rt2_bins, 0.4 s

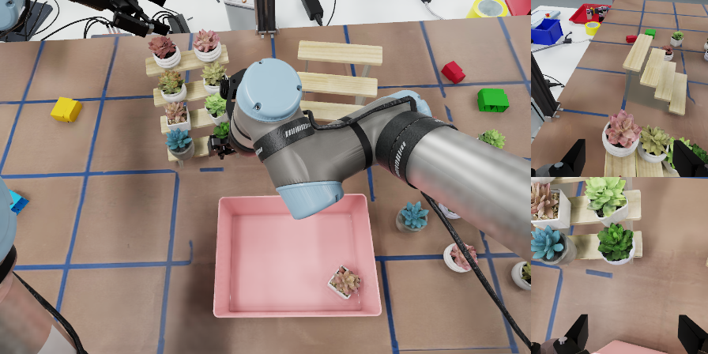R 504 52 174, 24 21 -95, 16 -97 -18, 84. L 752 196 308, 13 -76 -64, -98 -17 0, 80. Camera 165 -18 802, 41 3 -91, -1 -100 -4

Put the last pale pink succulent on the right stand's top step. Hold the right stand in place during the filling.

0 131 67 119 121 141 64 10 128 128 129 128 128 128 22
